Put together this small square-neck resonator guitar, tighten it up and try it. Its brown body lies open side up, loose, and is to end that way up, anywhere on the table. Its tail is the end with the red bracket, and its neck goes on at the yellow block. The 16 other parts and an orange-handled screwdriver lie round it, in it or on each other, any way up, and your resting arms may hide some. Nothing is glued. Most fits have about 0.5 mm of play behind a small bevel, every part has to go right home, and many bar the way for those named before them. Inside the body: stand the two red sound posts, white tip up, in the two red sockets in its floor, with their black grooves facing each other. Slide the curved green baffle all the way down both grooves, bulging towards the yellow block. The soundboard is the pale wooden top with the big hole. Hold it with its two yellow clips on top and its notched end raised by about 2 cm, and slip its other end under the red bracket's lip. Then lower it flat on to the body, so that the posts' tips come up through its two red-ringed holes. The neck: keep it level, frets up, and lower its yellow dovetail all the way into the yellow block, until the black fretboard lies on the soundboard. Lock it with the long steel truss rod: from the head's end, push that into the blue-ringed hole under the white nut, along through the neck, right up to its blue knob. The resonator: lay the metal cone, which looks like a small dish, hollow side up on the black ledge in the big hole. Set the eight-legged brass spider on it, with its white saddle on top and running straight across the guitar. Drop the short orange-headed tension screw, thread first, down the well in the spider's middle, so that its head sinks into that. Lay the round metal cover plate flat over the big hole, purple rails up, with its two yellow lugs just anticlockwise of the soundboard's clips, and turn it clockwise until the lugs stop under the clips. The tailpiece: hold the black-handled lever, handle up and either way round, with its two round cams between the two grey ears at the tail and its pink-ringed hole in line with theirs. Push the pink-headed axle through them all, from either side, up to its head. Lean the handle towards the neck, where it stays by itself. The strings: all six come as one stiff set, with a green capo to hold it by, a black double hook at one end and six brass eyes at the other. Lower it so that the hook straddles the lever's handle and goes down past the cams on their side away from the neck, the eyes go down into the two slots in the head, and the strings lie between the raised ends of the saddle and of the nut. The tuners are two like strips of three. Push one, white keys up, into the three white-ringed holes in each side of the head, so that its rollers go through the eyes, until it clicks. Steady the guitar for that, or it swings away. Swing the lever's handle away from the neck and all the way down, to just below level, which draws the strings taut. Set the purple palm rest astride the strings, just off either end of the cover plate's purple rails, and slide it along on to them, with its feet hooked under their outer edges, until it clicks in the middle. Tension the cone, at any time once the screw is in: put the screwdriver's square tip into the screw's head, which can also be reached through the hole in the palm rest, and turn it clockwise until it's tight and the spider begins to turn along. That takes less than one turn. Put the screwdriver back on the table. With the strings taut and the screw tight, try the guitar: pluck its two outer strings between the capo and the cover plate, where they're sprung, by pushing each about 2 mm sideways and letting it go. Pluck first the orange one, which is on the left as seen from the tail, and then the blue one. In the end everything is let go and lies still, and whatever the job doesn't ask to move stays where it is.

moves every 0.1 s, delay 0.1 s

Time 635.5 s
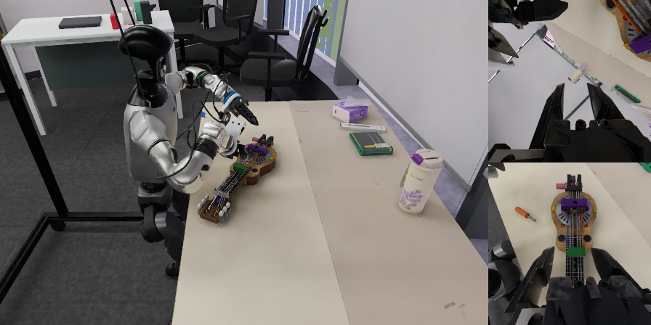C536 R495665487528574561589503455057e466638422 L511644501568534435525573564035e451631568

R519525526502501497500 L511482505484494502500
R517528527502500496500 L511482506485495502500
R513520516501501497500 L508487505489496501500
R509510505 L509485507486495502500
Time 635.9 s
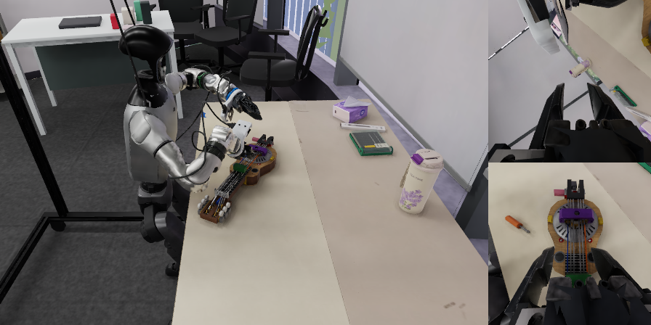C536 R500673496530571564590502456057e469642428 L514638502571525434520583553035e451633567

R505502499 L511481510482493502500
R503500500 L515477514478491503500
R502500500 L516476517478491503500
L516477520478491503500
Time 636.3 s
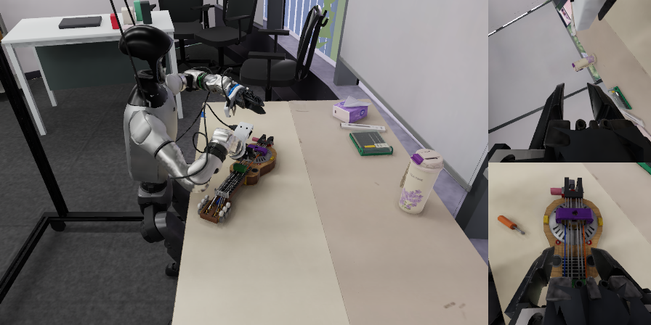C536 R501674496532571563589500455057e469643429 L518632505576514436513593535035e450635567

L515479523477490503500
L515481525477490503500
L514481527477490503500
L514483529478489503500
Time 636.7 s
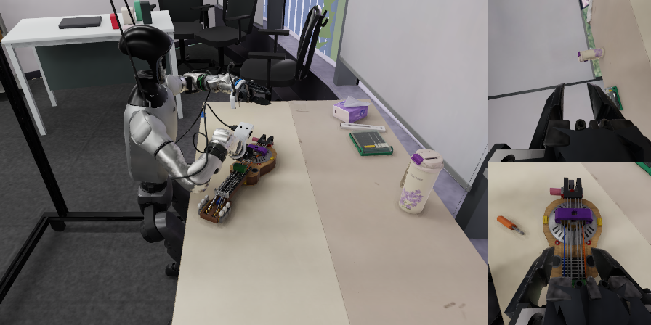C536 R502674496532571563589500455057e469643429 L523626513582501443506599511035e449638567

L513485530478489503500e497513497
L513488532478489503500
L512490534478489503500
L511492536479489503500
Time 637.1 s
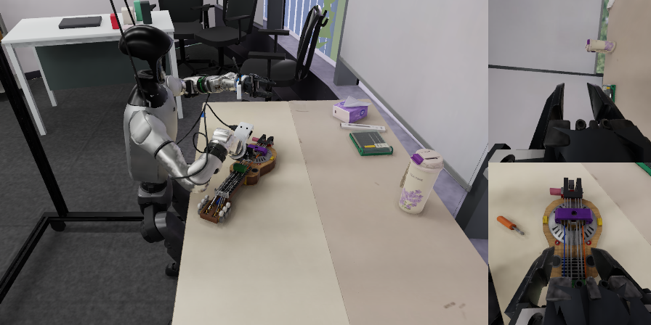C536 R502674496532571563589500455057e469643429 L527623523589492455502599486035e448642566

L510494536479489503500
L509497537479489504500
L508500537479489504500
L507503538479488505500
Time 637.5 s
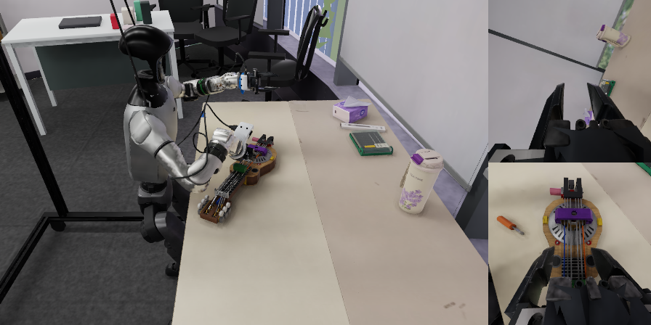C536 R502674496532571563589500455057e469643429 L530622535594488469500593462035e447645565

L506505538479488505500
L504508538480488505500
L503511538480489505500
L501514537480489505500
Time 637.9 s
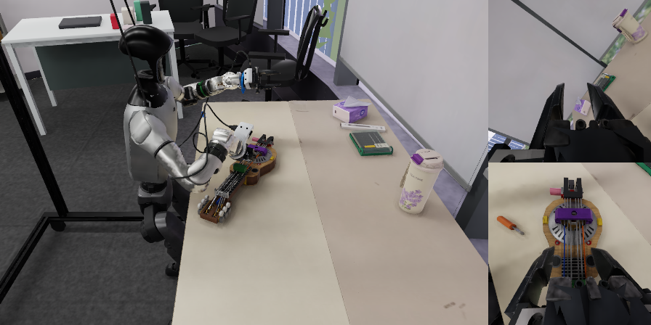C536 R502674496532571563589500455057e469643429 L532625547598489486501581441035e445649563

L500515537480489506500
L498518536480489506500
L497520535480488506500
L495523533480489507500
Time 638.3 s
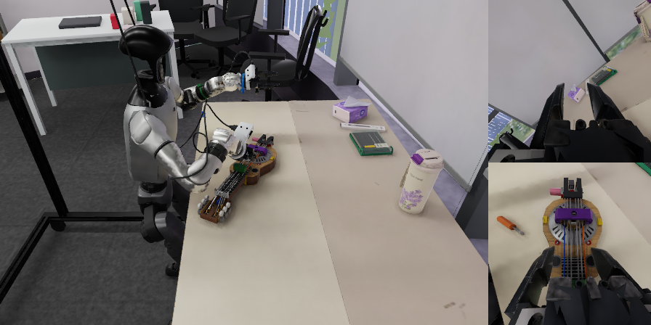C536 R502674496532571563589500455057e469643429 L532632559600494501504564424035e444653561

L494524532480489507500
L493525529482490507500
L493523524484491506500
L493519519487493505500
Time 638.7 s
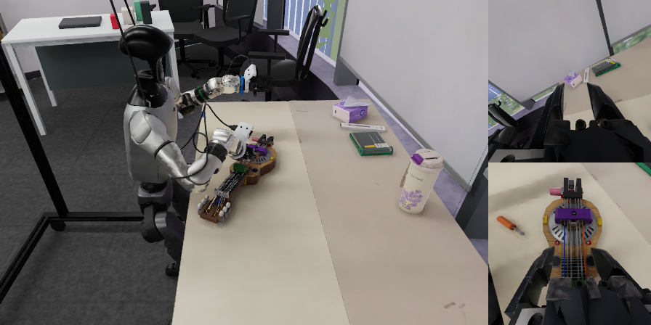C536 R502674496532571563589500455057e469643429 L530640569599504514510547412035e442656559

L496511511492496503500
L496510508494497502500
L496510507494497502500
L496510507494497502500
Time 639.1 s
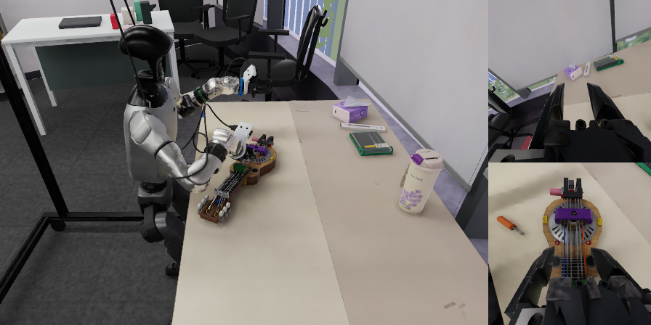C536 R502674496532571563589500455057e469643429 L528644573598509518513538408035e442657558

L497509506495497502500
L497508505496498502500
L497508504496498502500
L497508504496498502500
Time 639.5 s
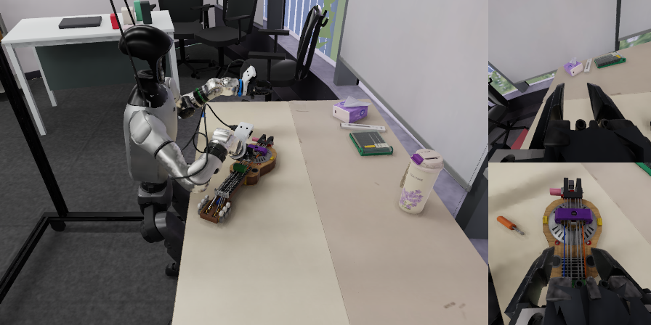C536 R502674496532571563589500455057e469643429 L527647575597512520515533407035e441658558

L497508504496498502500
L498505503498499501500
L499503501
hold
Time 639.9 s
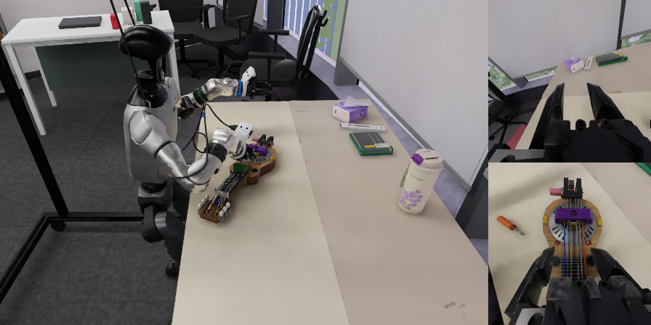C536 R502674496532571563589500455057e469643429 L527649577596514522517530406035e441658557

hold
L500500498
L500500498
L500500498
L500500498
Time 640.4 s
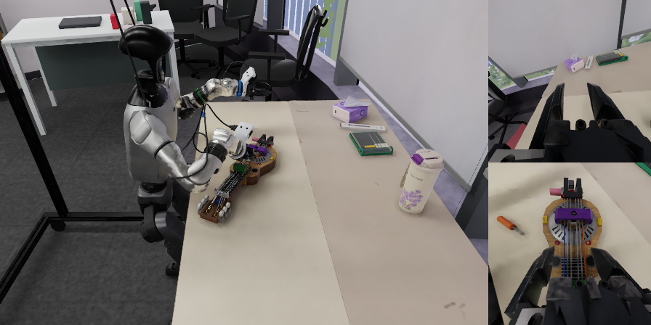C536 R502674496532571563589500455057e469643429 L526649577597514522517530406035e441658557

L500500498
hold
hold
hold
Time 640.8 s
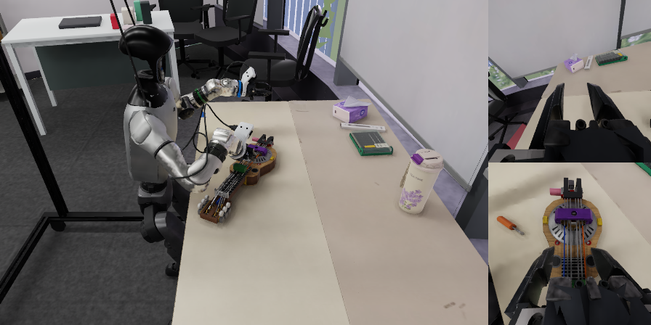C536 R502674496532571563589500455057e469644429 L526649576597514521516531406035e441658557

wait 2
R499505501500499500500
R498508501
R498509501
R498508501499498500500
R498507501
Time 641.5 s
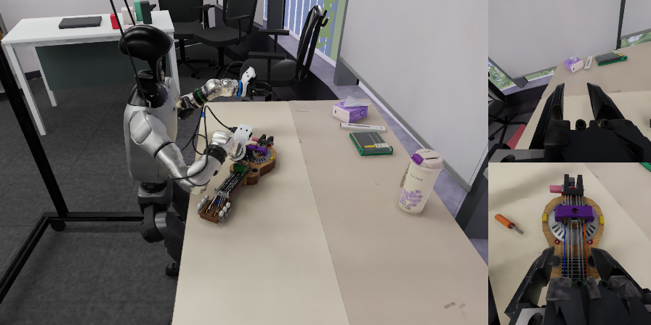C536 R501676496531571563590500455057e469645429 L526649576597514521516531406035e441658557

R497507501
R496506502
R495504502
R495502502
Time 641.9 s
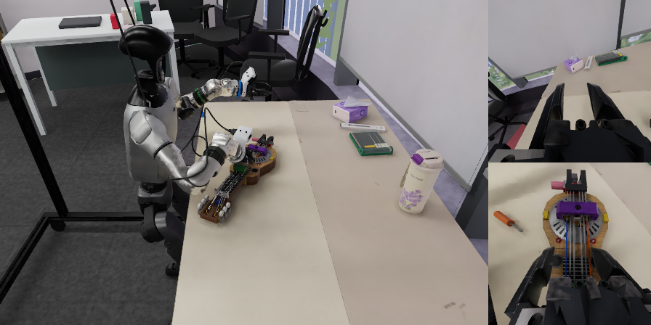C536 R500678496531571563590500456057e468645429 L526649576597514521516530406035e441658557

R495501502
R494501503
R495501502
R495501502
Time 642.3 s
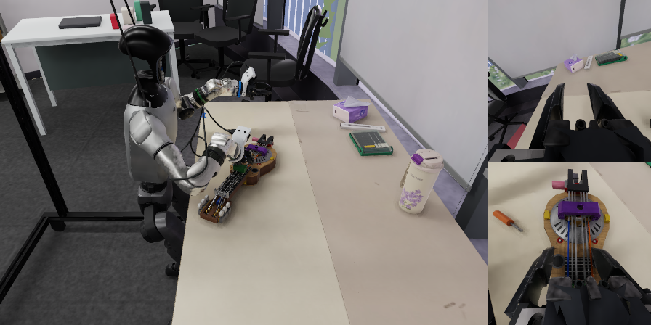C536 R500678497532571563590499456057e468646429 L526649576597514521516530406035e441658557

R496501501
R496501501
R496501501
R497501501
